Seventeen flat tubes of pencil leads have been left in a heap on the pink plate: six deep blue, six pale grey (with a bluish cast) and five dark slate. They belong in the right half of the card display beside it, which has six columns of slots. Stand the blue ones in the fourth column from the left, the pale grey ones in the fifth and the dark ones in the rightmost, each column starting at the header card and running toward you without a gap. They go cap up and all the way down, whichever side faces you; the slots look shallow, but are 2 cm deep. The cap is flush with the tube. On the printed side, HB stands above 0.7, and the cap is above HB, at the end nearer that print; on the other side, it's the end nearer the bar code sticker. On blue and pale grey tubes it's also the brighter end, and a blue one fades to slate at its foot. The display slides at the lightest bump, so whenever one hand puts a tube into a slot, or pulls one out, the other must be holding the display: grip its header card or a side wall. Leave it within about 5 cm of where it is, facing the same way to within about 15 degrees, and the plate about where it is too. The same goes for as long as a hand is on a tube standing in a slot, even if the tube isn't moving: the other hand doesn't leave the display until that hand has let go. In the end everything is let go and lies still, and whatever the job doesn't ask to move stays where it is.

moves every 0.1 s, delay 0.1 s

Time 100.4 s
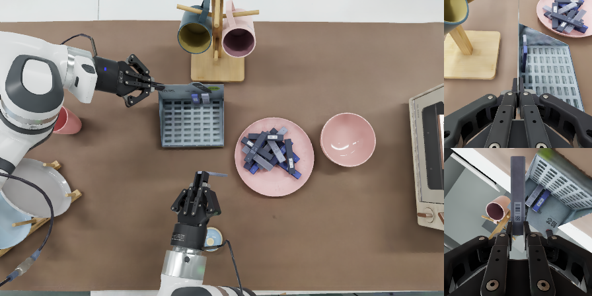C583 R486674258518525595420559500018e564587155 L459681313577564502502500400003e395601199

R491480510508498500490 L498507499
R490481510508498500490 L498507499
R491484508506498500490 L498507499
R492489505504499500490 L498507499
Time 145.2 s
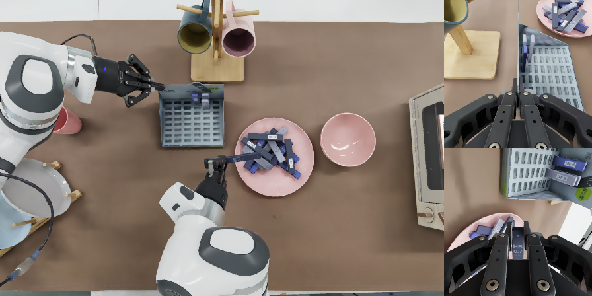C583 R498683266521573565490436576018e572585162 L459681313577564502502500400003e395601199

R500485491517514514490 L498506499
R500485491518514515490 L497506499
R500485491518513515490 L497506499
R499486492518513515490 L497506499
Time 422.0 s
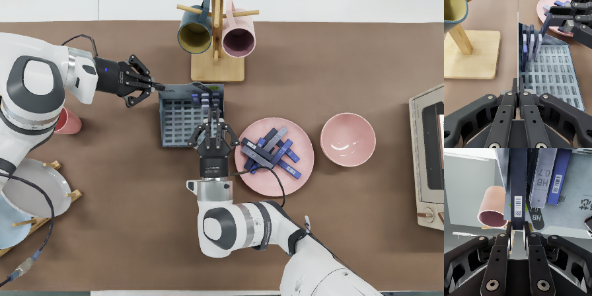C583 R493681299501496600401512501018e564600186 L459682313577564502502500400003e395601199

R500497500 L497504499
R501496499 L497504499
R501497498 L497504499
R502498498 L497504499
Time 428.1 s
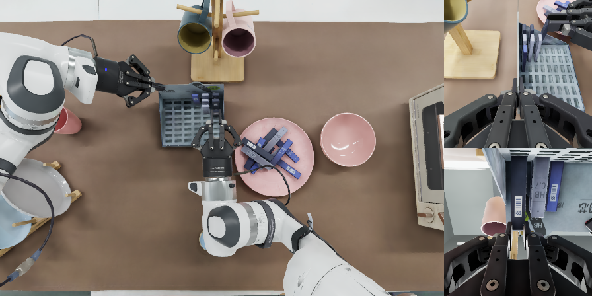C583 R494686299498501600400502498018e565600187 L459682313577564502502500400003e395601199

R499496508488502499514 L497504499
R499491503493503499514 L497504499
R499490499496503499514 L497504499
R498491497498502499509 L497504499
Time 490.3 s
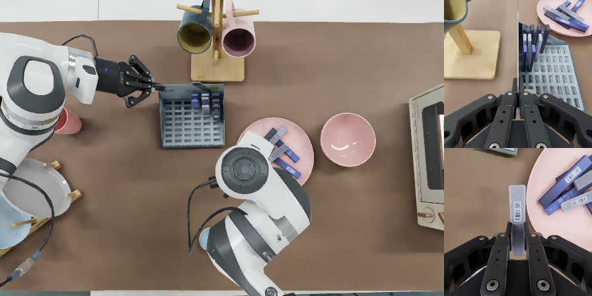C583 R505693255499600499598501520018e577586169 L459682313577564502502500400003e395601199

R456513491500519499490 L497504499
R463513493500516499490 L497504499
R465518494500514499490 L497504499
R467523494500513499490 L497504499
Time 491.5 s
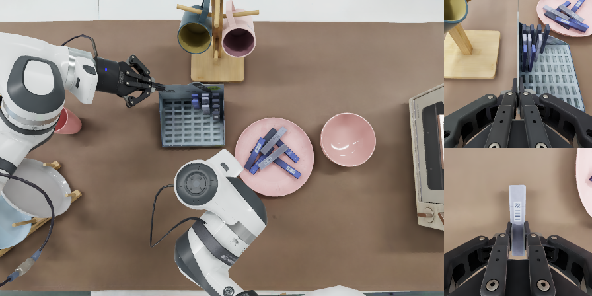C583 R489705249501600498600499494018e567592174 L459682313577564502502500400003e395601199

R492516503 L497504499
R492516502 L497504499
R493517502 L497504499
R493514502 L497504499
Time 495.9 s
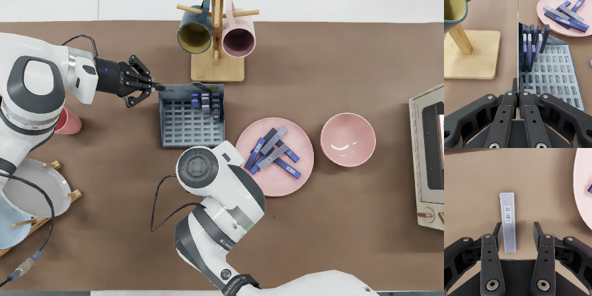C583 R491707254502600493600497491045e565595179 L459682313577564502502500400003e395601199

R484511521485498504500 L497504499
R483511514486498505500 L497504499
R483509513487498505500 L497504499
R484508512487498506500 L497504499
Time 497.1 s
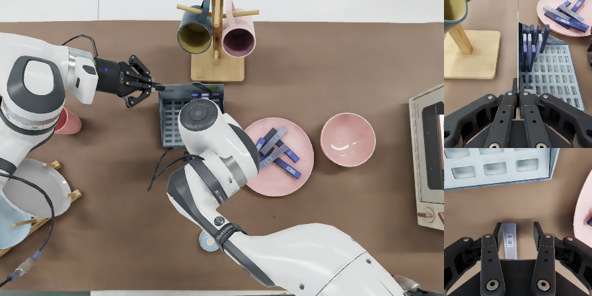C583 R491711263503598479600495491045e561605190 L459682313577564502502500400003e395601199

R486507501494498506500 L497504499
R486506502494498506500 L497504499
R486505502494498506500 L497504499
R486505502494498506500 L497504499
R487505502494498506500 L497504499
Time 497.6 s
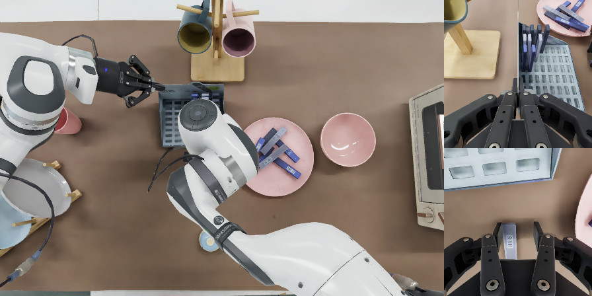C583 R491712262502598478600496491045e561606191 L459682313577564502502500400003e395601199

R489504503495499505500 L497504499
R492502504497499504500 L497504499
R494500503 L497504499
R496499501 L497504499
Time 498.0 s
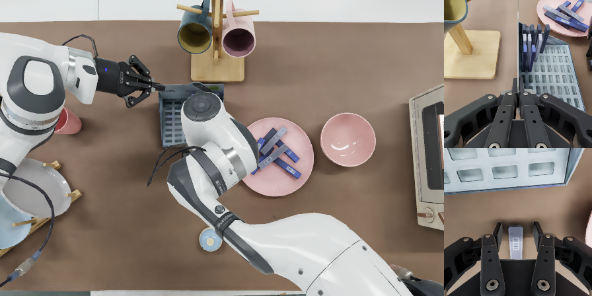C583 R488713263498596474600500493045e561608193 L459682313577564502502500400003e395601199

R498499499 L497504499
L497504499
L497504499
L497504499
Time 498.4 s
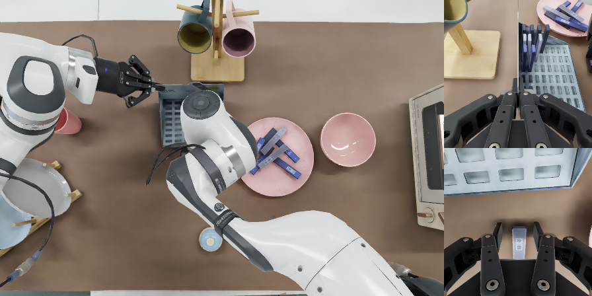C583 R487713263498596473600501493045e560609194 L459682313577564502502500400003e395601199

L497504499
R501499499501500499460 L497504499
R501499499501500499460 L497504499
R501500499501500499460 L497504499
R502500498500500499470 L497504499
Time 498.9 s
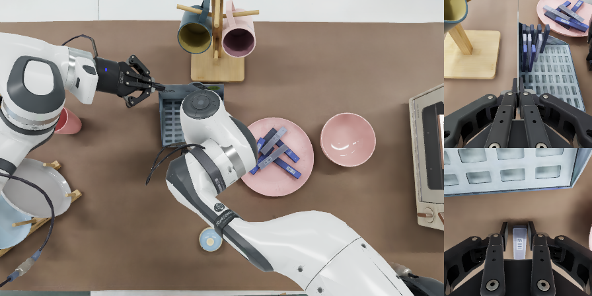C583 R487713263497596473600501493024e560609194 L459682313577564502502500400003e395601199

R503498498500500499483 L497504499
R503498498500500499483 L497504499
R503498498500500499483 L497504499
R503498498 L497504499
R503498498 L497504499
R503498498 L497504499
R503498498 L497504499
R503488498 L497504499
R502478499 L497504499
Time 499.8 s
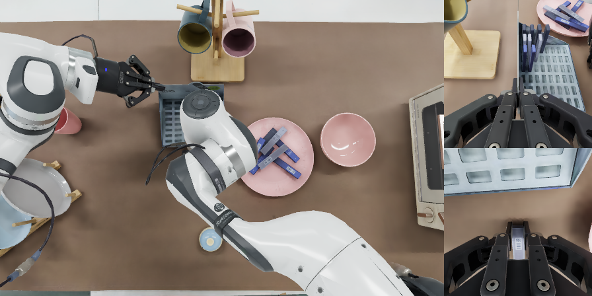C583 R487713263498596473600501493018e561609193 L459682313577564502502500400003e395601199

R502463500504499499490 L497504499
R500450501508498499490 L497504499
R500452501515496498490 L497504499
R502459499521494496490 L497504499
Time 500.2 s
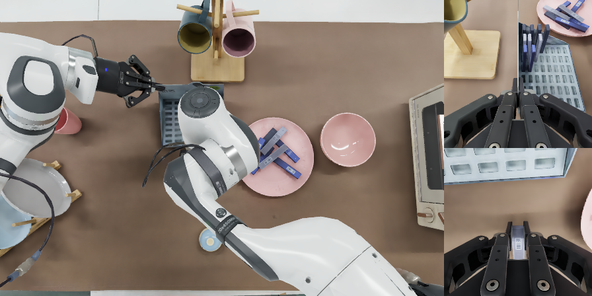C583 R486704263497597476600502495018e562606191 L459682313577564502502500400003e395601199

R504470497525493495490 L497504499
R505478495527493495490 L497504499
R507482495528493495490 L497504499
R509483496528493495490 L497504499
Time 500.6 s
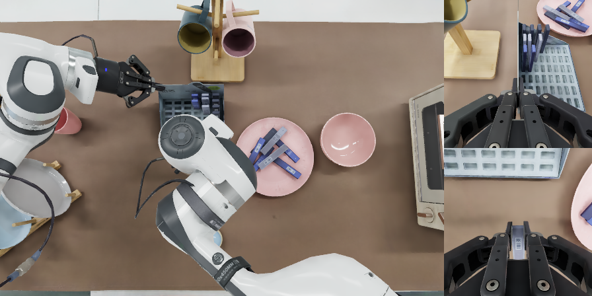C583 R484694263501600497600499504018e564598182 L459682313577564502502500400003e395601199

R510482498528493494490 L497504499
R510481498527493494490 L497504499
R508481498527493494490 L497504499
R506480498527493495490 L497504499
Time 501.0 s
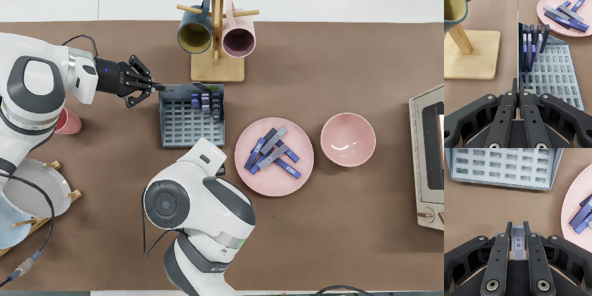C583 R485690263507597524599490511018e567591173 L459682313577564502502500400003e395601199

R505480498527493495490 L497504499
R504480498526493495490 L497504499
R503479498526493494490 L497504499
R502479498526493494490 L497504499
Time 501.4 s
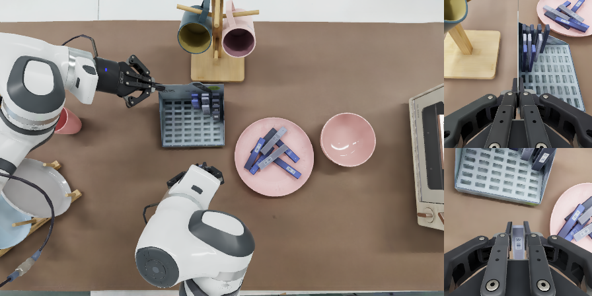C583 R485685263512587549596478515018e568588167 L459682313577564502502500400003e395601199

R501478498526493494490 L497504499
R501478497525493493490 L497504499
R503478497525494492490 L497504499
R503476497525494492490 L497504499
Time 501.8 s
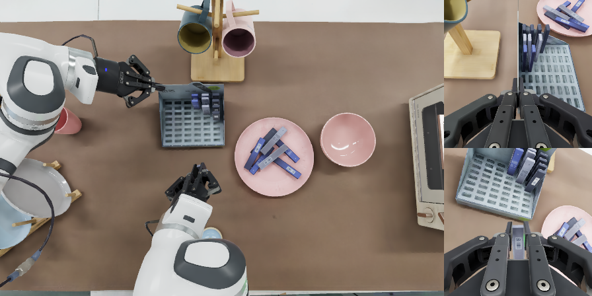C583 R484681262514571569593466515018e569586163 L459682313577564502502500400003e395601199

R502476497525494492490 L497504499
R501476497525495492490 L497504499
R501476497526495491490 L497504499
R499476497526495491490 L497504499
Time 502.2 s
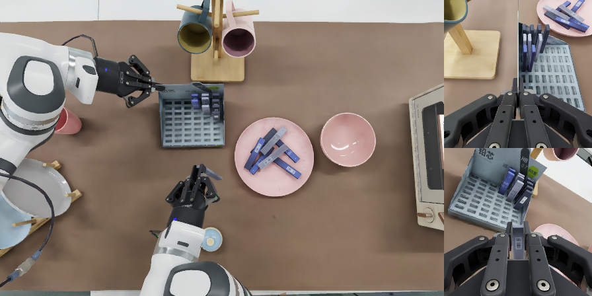C583 R485676262517550585587452510018e567586160 L459682313577564502502500400003e395601199

R497478497526495491490 L497504499
R495480498525495491490 L497504499
R494488500518496494490 L497504499
R493494502512497497490 L497504499
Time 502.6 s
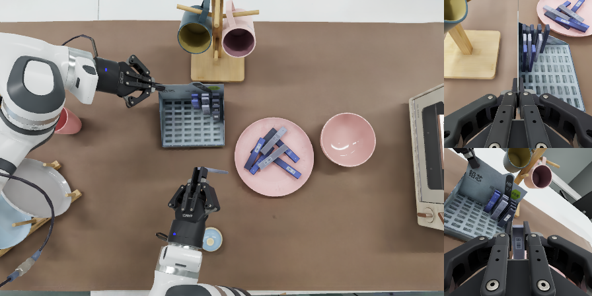C583 R486669260519527595581441501018e566587158 L459682313577564502502500400003e395601199

R493497503507498500490 L497504499
R494497504505498501490 L497504499
R493497504504497502490 L497504499
R492497504504497502490 L497504499
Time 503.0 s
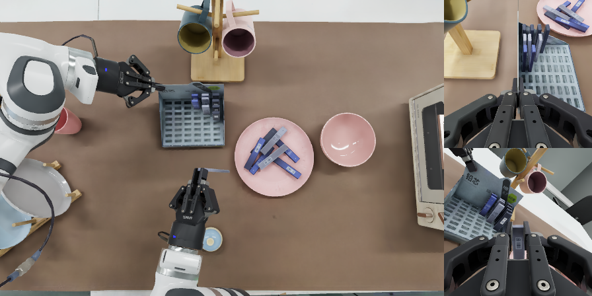C583 R486668260519522596579439498018e564587158 L459682313577564502502500400003e395601199

R494499503503498501490 L497504499
R496501501 L497504499
R497502500 L497504499
R498501500 L497504499
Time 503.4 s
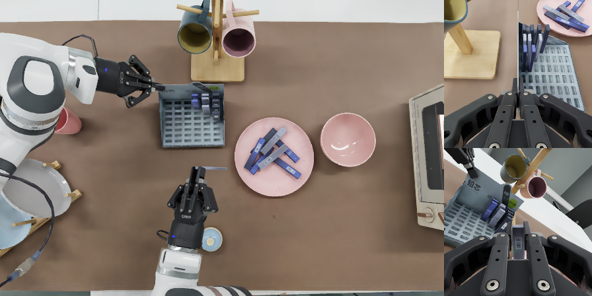C583 R484668261517519597580440498018e564588158 L459682313577564502502500400003e395601199

L497504499
L497504499
L497504499
L497504499
L497504499
L497504499
L497504499
L497504499
L497504499
L497504499
L497504499
L497504499
R500502508502499508490 L497504499
R500505516504498516490 L497504499
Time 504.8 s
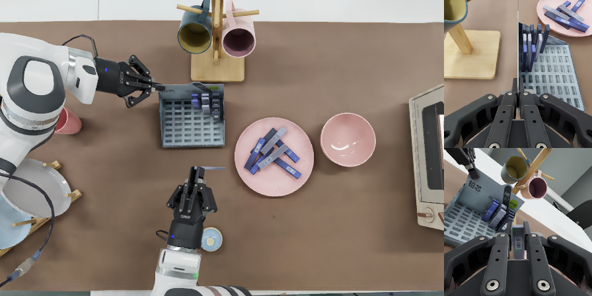C583 R484668261516518597580441498018e563588158 L459682313577564502502500400003e395601199

R501508523506497522490 L497504499
R503512527506497525490 L497504499
R504515528505496526490 L497504499
R505515528504496526490 L497504499
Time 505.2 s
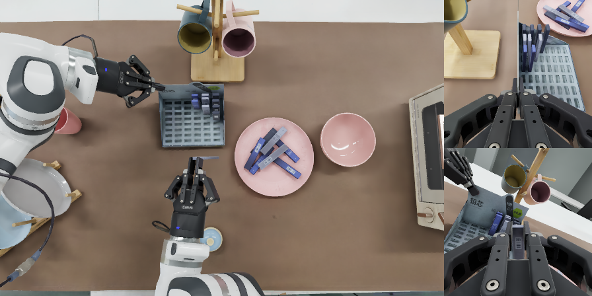C583 R483668267510514598591459496018e563588160 L459682313577564502502500400003e395601199

R505516531504496525490 L497504499
R505516534503496524490 L497504499
R504515536502497517490 L497504499
R502514538500498512490 L497504499
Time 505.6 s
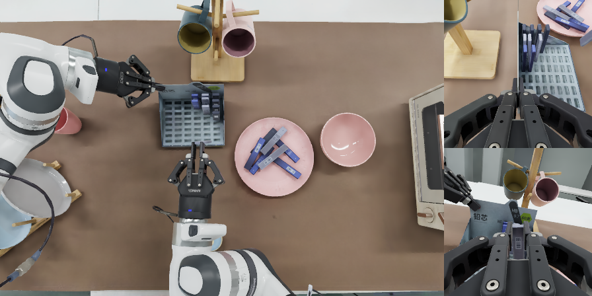C583 R484671277503510599599483498018e561590163 L459682313577564502502500400003e395601199

R499511537499498507490 L497504499
R496509535499499504490 L497504499
R496510531 L497504499
R496511527 L497504499
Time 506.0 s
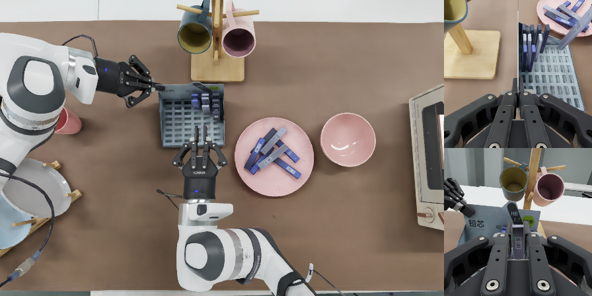C583 R485673287502509600599490499018e559593168 L459682313577564502502500400003e395601199

R497510519 L497504499
R498511515 L497504499
R500511513 L497504499
R500510511 L497504499
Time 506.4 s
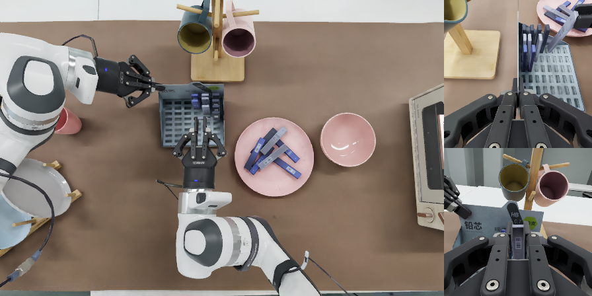C583 R485676292502509600599490499018e557595170 L459682313577564502502500400003e395601199

R501511509 L497504499
R501511508 L497504499
R501510507 L497504499
R501511506 L497504499
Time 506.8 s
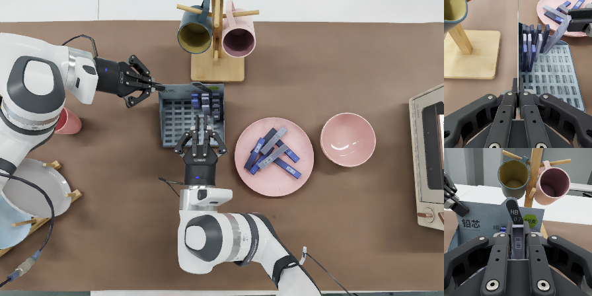C583 R486678293502509600599490499018e556597171 L459682313577564502502500400003e395601199

R500511506 L497504499
R500510506 L497504499
R500507506 L497504499
R500505505 L497504499
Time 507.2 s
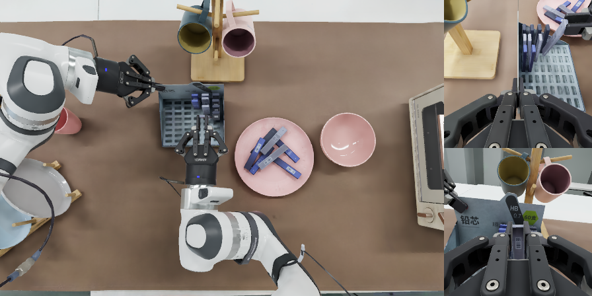C583 R486680294502509600599490499018e555597172 L459682313577564502502500400003e395601199

R500504505 L497504499
R500503504 L497504499
R500503504 L497504499
R500503504 L497504499
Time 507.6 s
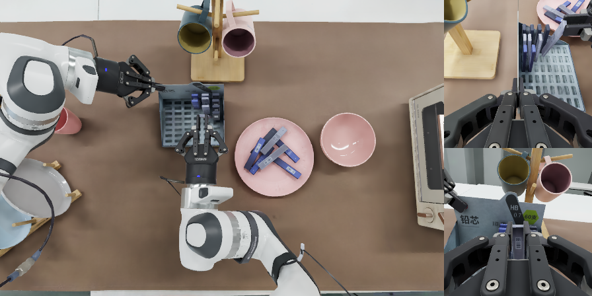C583 R486680294502509600600490499018e555598172 L459682313577564502502500400003e395601199

R499503503 L497504499
R499502501 L497504499
R498501499 L497504499
R498501498 L497504499
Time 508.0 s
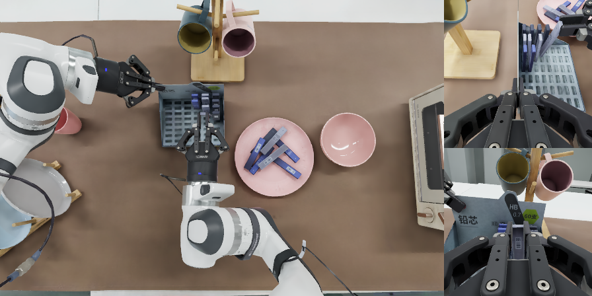C583 R486681295501510600600491500018e555598173 L459682313577564502502500400003e395601199

R499500498 L497504499
L497504499
L497504499
L497504499
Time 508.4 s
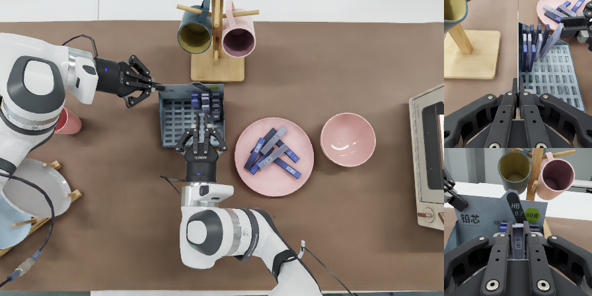C583 R486681295501510599600491500018e555598173 L459682313577564502502500400003e395601199

L497504499
L497504499
L497504499
L497504499
L497504499
L497504499
L497504499
L497504499
R501503500 L497504499
R502507500 L497504499
R502510499 L497504499
R502512499 L497504499
R502511499 L497504499
R501508500 L497504499
R501504499 L497504499
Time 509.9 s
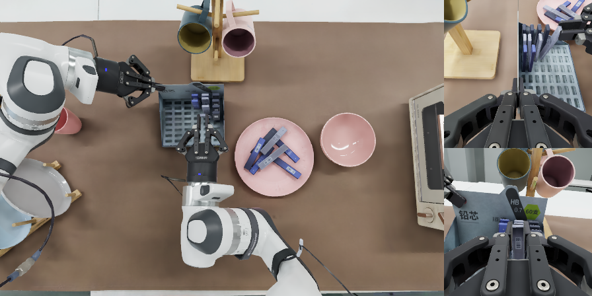C583 R486683295501510599600491500018e555599174 L459682313577564502502500400003e395601199

R501502499 L497504499
R501502497 L497504499
R501502495 L497504499
R501501493 L497504499
R502501491 L497504499
R501501492500500502490 L497504499
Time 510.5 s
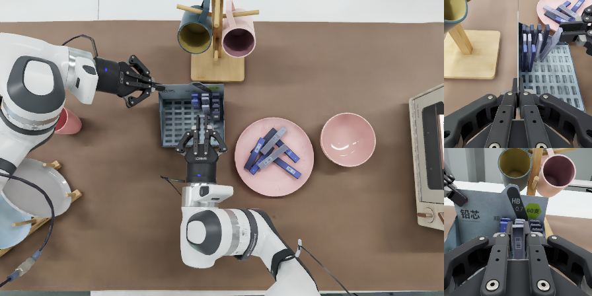C583 R485683294501510600600491500018e554599174 L459682313577564502502500400003e395601199

R501502493500499504490 L497504499
R500502495500499505490 L497504499
R499502495500499506490 L497504499
R498502495499499506490 L497504499
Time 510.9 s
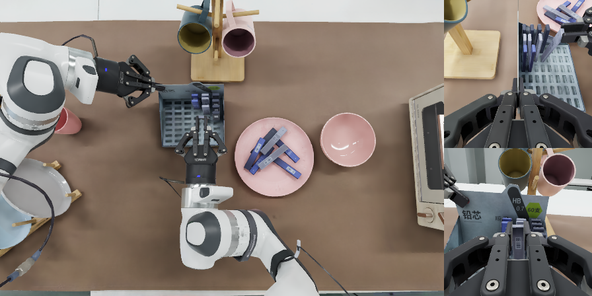C583 R485684294501509600600494500018e554599174 L459682313577564502502500400003e395601199

R498502495499498505490 L497504499
R500503495499498504490 L497504499
R502503495499498503490 L497504499
R504504495499498503490 L497504499
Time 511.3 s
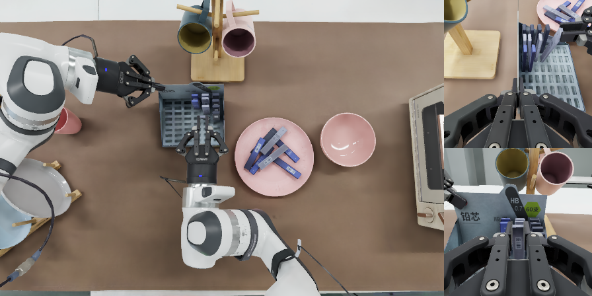C583 R486684294501509600600497499018e554599174 L459682313577564502502500400003e395601199

R505504495499498502490 L497504499
R505503496498498502490 L497504499
R505502496498498502490 L497504499
R505502497497498502490 L497504499
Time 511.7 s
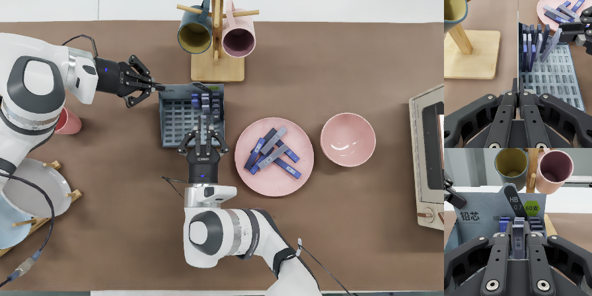C583 R486684294500509600600499500018e555599174 L459682313577564502502500400003e395601199

R505501497496498502490 L497504499
R504501497496499501490 L497504499
R504500496497499501490 L497504499
R504498496 L497504499
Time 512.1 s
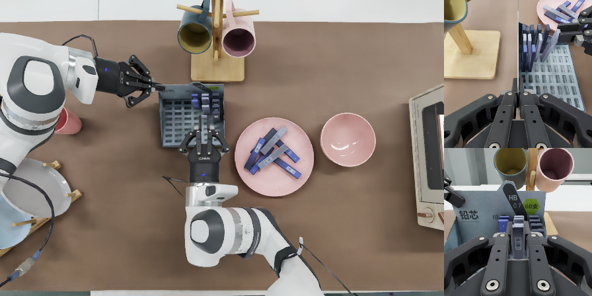C583 R487685295499510600600500501018e555599174 L459682313577564502502500400003e395601199

R504498496 L497504499
R504498496 L497504499
R503498496 L497504499
R503499496 L497504499
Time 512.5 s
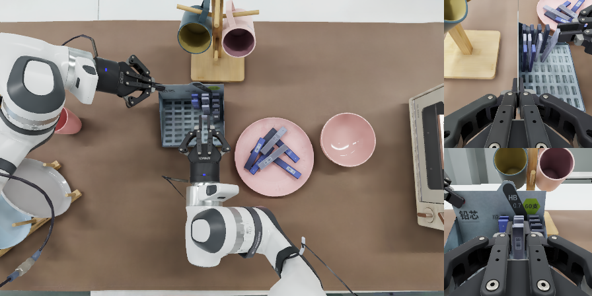C583 R487685295499511599600501501018e556598174 L459682313577564502502500400003e395601199

R503500497 L497504499
R502501498 L497504499
L497504499
L497504499
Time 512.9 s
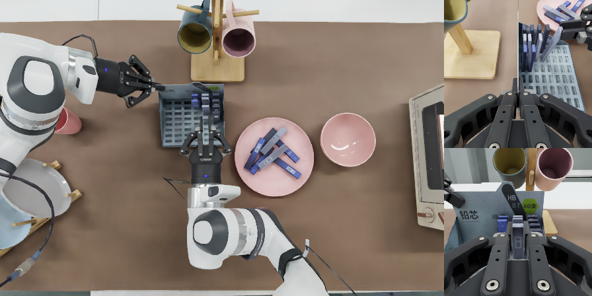C583 R487684294498512599600501502018e557597173 L459682313577564502502500400003e395601199

L497504499
L497504499
R501501504496500500490 L497504499
R501500507492500500490 L497504499
R501499511487500500490 L497504499
R500497515485501500490 L497504499
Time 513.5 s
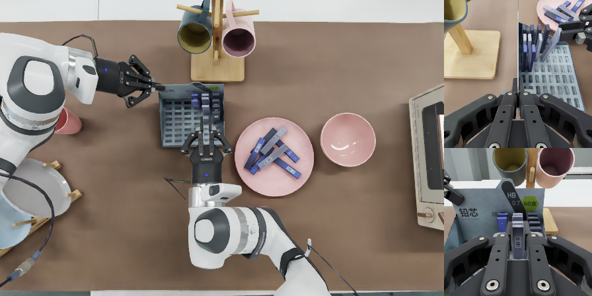C583 R488685294497516599600502503018e557597173 L459682313577564502502500400003e395601199

R500496513488502499514 L497504499
R499497511492502499510 L497504499
R499498508496502499510 L497504499
R498500506497503499505 L497504499
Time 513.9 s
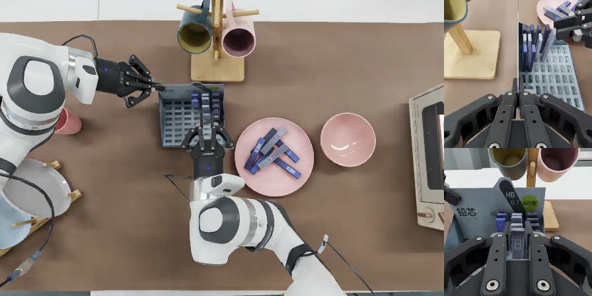C583 R488685296496525597600503504026e560595174 L459682313577564502502500400003e395601199

R497500506497502499500 L497504499
R497500506497502499500 L497504499
R496499506 L497504499
R496500505 L497504499
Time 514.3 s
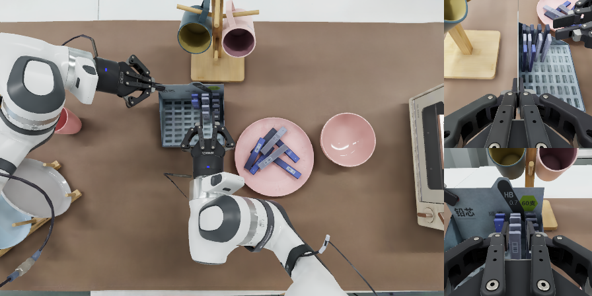C583 R489684297497526596600502502027e560595174 L459682313577564502502500400003e395601199

R497502503 L497504499
R498504502 L497504499
R498505501 L497504499
R498504501 L497504499
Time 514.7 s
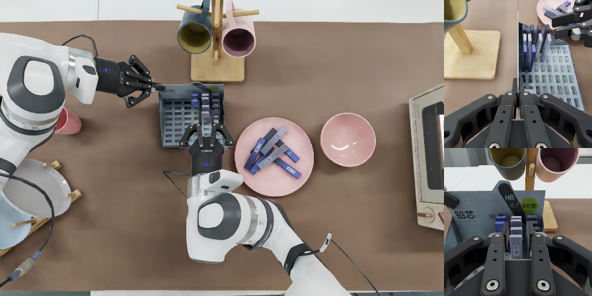C583 R488684297498528596600502502027e561595175 L459682313577564502502500400003e395601199

R499494489499500497500 L497504499
R499482478497499495500 L497504499
R501475473492497490500 L497504499
R504469470488495486500 L497504499
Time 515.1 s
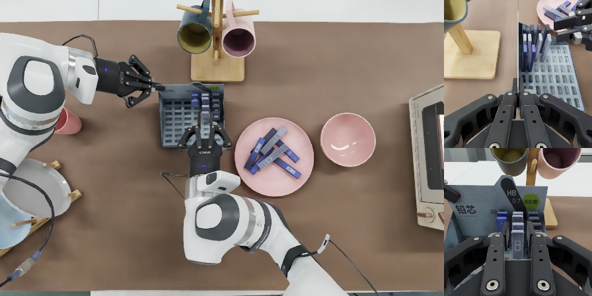C583 R487684295499531595600498502027e561595174 L459682313577564502502500400003e395601199

R512470473487493482500 L497504499
R518476475487492480500 L497504499
R525485477487491479500 L497504499
R528493478487491478500 L497504499
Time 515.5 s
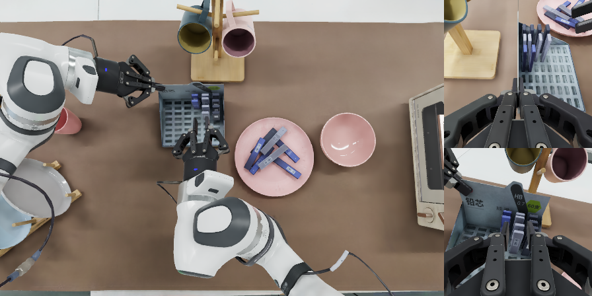C583 R486677291500543590598480510027e566591171 L459682313577564502502500400003e395601199

R529496479488490478500 L497504499
R528497479488489478500 L497504499
R528497478488488479500 L497504499
R528497478488488479500 L497504499
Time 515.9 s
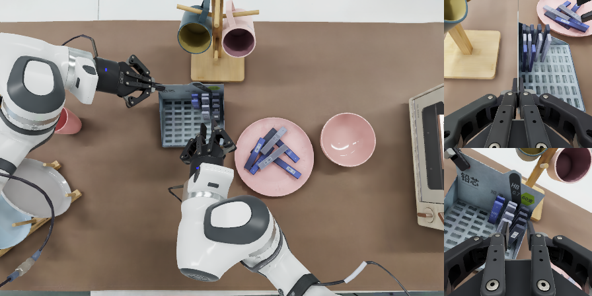C583 R491676288502555584589461524027e570588169 L459682313577564502502500400003e395601199

R529498478488487479500 L497504499
R529499477488486479500 L497504499
R529501477488486480500 L497504499
R529502477488485480500 L497504499
